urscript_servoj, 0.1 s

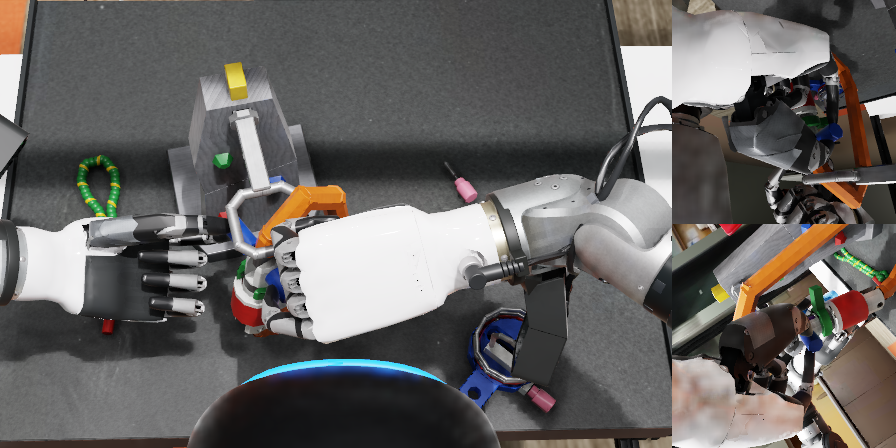R joints -72 -62 70 -3 -79 -28 -52, 256 33 203, 31 63 -71, -63 70 33, 14, tips 5 88 180, -5 119 178, -14 82 116, -32 84 115, -51 89 116. L joints -46 55 -25 29 -73 74 -43, 305 71 198, 15 -94 30, -24 27 93, 17, tips -3 -81 181, -12 -117 177, -21 -81 116, -38 -83 114, -56 -87 113. Camera 2 17 861, 42 -3 -91, -1 -100 3
servoj([-1.2616, -1.0798, 1.2212, -0.0566, -1.3784, -0.4852, -0.9154]) # right
rq_move(218) # right
set_thumb([0.005, 0.088, 0.180]) # right
set_index([-0.005, 0.119, 0.178]) # right
set_middle([-0.014, 0.082, 0.116]) # right
set_ring([-0.032, 0.084, 0.115]) # right
set_little([-0.051, 0.089, 0.116]) # right
servoj([-0.7994, 0.9649, -0.4289, 0.4998, -1.2675, 1.2963, -0.7423]) # left
rq_move(209) # left
set_thumb([-0.003, -0.081, 0.181]) # left
set_index([-0.012, -0.117, 0.177]) # left
set_middle([-0.021, -0.081, 0.116]) # left
set_ring([-0.038, -0.083, 0.114]) # left
set_little([-0.056, -0.087, 0.113]) # left

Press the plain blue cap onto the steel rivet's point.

servoj([-1.2613, -1.0799, 1.2212, -0.0569, -1.3790, -0.4852, -0.9143]) # right
rq_move(255) # right
set_thumb([0.005, 0.087, 0.180]) # right
servoj([-0.8013, 0.9682, -0.4308, 0.5054, -1.2630, 1.2919, -0.7532]) # left
rq_move(188) # left
set_thumb([-0.003, -0.082, 0.181]) # left
